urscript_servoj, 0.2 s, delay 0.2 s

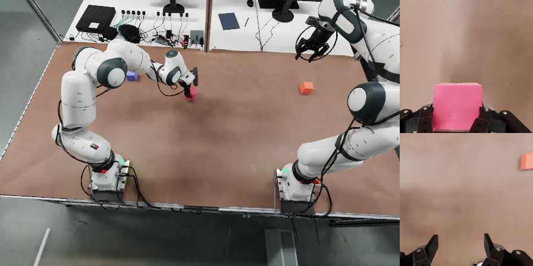R joints -1 -5 0 -106 10 93 0, 498 -477 411, -12 17 -98, -3 -99 -16, 72. L joints -23 34 -15 -112 -6 155 56, 515 109 57, 2 -26 -97, -100 -7 -1, 57. Camera -315 26 1154, 44 0 -90, 5 -100 2
servoj([-0.0096, -0.0928, 0.0075, -1.8417, 0.1721, 1.6225, -0.0001]) # right
rq_move(50) # right
servoj([-0.4072, 0.5904, -0.2593, -1.9559, -0.1017, 2.7044, 0.9801]) # left
rq_move(94) # left

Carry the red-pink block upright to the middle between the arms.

servoj([0.0807, -0.2895, 0.0614, -2.3348, 0.4600, 1.9855, -0.0306]) # right
rq_move(123) # right
servoj([-0.4496, 0.4450, -0.3015, -2.1201, -0.1204, 2.7291, 0.9157]) # left
rq_move(207) # left
